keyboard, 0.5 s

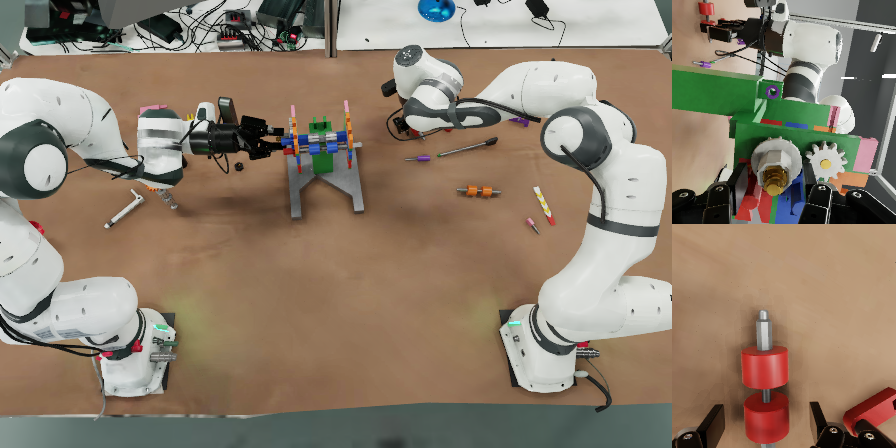R 258 1143 826, 23 97 10, 87 -25 43, 72. L -143 918 627, 100 -1 0, -1 -99 14, 45. Camera 1172, 0 92 39, 100 0 0

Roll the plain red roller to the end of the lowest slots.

R> x1
